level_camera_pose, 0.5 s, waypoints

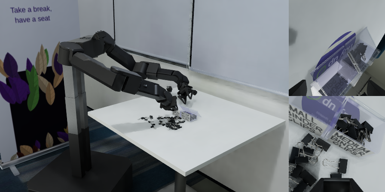R 185 710 1714, 54 70 46, 83 -35 -43, 23. L 293 744 1950, 13 56 -82, 50 -75 -44, 60. Camera 802, 0 34 94, 100 0 0
R546677679554570546583465457023 L573686738513556418550425456060

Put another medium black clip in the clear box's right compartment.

R559676681552568551584448483019 L573686738513556418550425457061
